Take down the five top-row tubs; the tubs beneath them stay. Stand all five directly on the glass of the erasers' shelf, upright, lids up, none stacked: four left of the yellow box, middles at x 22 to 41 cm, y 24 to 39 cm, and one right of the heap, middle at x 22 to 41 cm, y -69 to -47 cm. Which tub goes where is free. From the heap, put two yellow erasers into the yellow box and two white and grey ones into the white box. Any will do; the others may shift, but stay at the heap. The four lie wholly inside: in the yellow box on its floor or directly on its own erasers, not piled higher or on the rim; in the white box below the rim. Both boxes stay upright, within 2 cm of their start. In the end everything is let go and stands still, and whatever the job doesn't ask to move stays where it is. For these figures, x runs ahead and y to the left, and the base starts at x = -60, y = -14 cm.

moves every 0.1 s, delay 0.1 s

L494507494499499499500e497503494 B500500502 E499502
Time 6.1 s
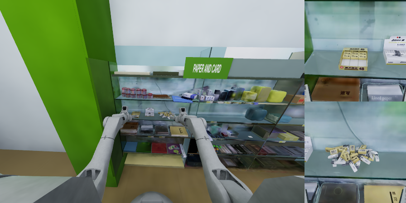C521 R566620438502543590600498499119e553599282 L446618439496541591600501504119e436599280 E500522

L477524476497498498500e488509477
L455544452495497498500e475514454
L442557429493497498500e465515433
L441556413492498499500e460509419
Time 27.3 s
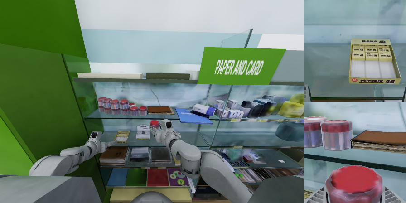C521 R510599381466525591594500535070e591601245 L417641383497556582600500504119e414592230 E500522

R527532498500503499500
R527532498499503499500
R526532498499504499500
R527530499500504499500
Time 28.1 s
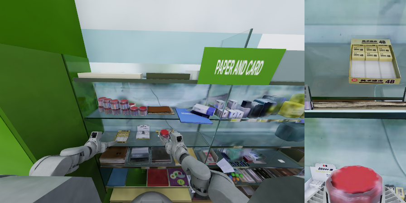C521 R530620382474526593596500526070e599596232 L417641383497556582600500504119e414592230 E500522

R533519501499502499500
R535517501e506493490
R535515502
R535516501499502500500
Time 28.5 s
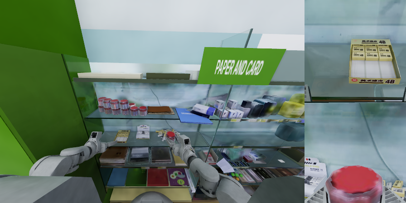C521 R543626384477526594597500524070e603593229 L417641383497556582600500504119e414592230 E500522

R535515502
R535514502
R535514502499501499500
R535514502498502499500
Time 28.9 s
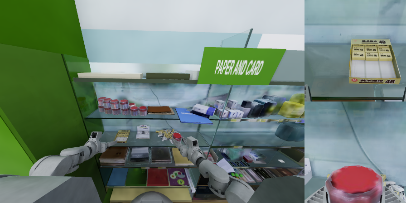C521 R557630386478527594597500522070e606591228 L417641383497556582600500504119e414592230 E500522

R535513503
R535513503499501500500
R536514503499502499500
R536513503
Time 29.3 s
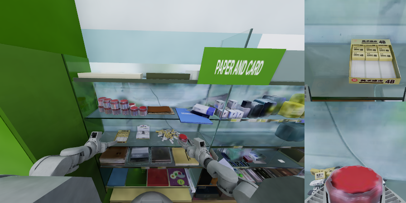C521 R570635388481528594598500520070e608589228 L417641383497556582600500504119e414592230 E500522

R536512503
R537512503499502500500
R536513503e499501501
R535512504
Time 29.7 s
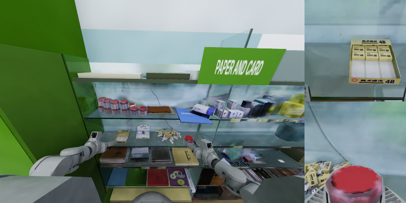C521 R584640390483529594598500518070e610588229 L417641383497556582600500504119e414592230 E500522

R536511506500502500500
R534508513500503500500
R532508518
R527506525501503500500
